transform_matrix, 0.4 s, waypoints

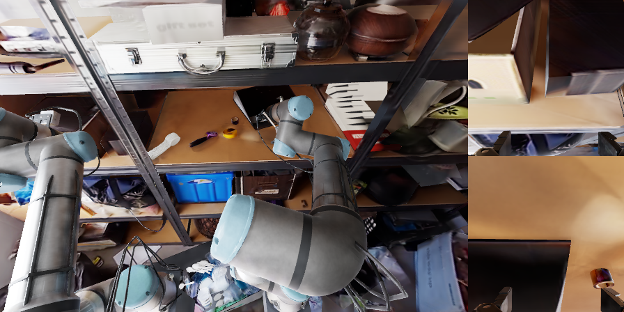R 608 -205 77, 72 26 -64, -34 94 0, 88. L 380 464 120, 48 -3 -88, -3 -100 2, 88. Camera -129 -66 637, 67 -1 -74, -3 -100 -2
right matrix: -0.607 -0.342 0.718 0.608 -0.217 0.940 0.263 -0.205 -0.765 0.004 -0.645 0.077; gripper: 0.088
left matrix: 0.879 -0.025 0.476 0.380 -0.014 -1.000 -0.028 0.464 0.477 0.018 -0.879 0.120; gripper: 0.088

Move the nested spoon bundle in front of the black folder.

right matrix: -0.807 -0.250 0.535 0.623 0.006 0.902 0.432 -0.095 -0.591 0.352 -0.726 0.074
